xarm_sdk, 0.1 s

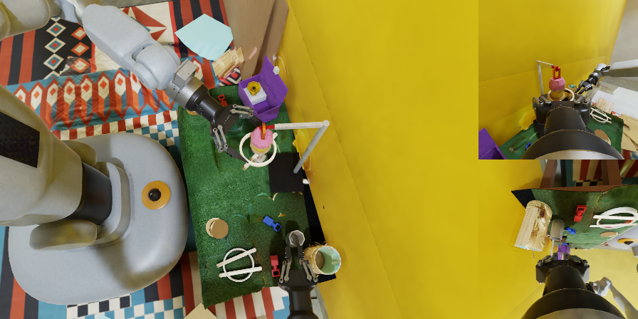R 567 -230 118, 19 91 -37, -98 15 -13, 17. L 514 -9 248, 66 -69 -31, -72 -69 0, 88. Camera 422 -247 848, 7 34 -94, 98 -19 0
right.set_servo_cartesian([566.7, -229.9, 118.4, -160.0, 67.1, -80.3])
right.set_gripper_position(144)
left.set_servo_cartesian([514.1, -9.3, 248.3, -179.8, -71.8, -46.4])
left.set_gripper_position(734)

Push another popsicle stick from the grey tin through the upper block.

right.set_servo_cartesian([566.9, -229.0, 117.8, -160.1, 67.1, -80.4])
right.set_gripper_position(98)
left.set_servo_cartesian([514.1, -9.3, 248.3, -179.7, -71.8, -46.5])
left.set_gripper_position(645)
